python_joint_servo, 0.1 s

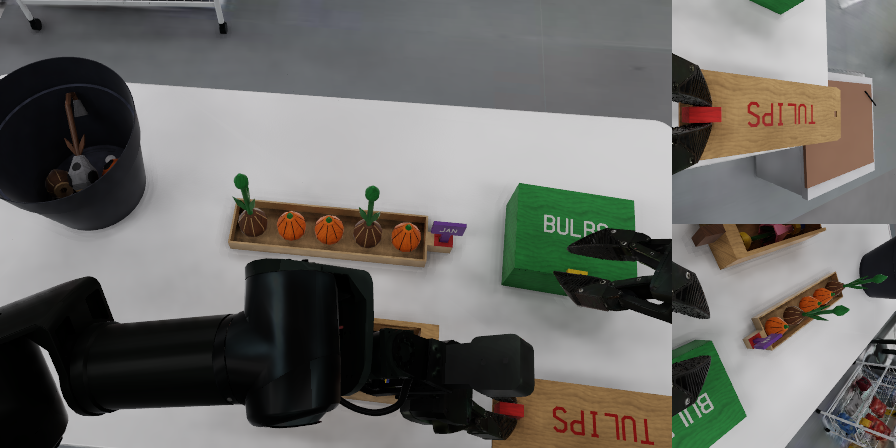R joints 0 -71 6 -112 -39 30 44, 443 -278 166, 36 63 -69, 87 -50 0, 36. L joints -47 16 -74 -114 36 62 -14, 273 -216 108, -2 -70 -71, -100 3 0, 14. Camera 151 -25 831, 43 4 -90, 10 -100 0
right.servo_j([0.006, -1.235, 0.108, -1.962, -0.683, 0.527, 0.774])
right.gripper.move(0.036)
left.servo_j([-0.824, 0.271, -1.291, -1.991, 0.633, 1.076, -0.247])
left.gripper.move(0.014)

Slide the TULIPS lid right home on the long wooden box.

left.servo_j([-0.834, 0.345, -1.281, -2.035, 0.642, 1.053, -0.273])
left.gripper.move(0.000)
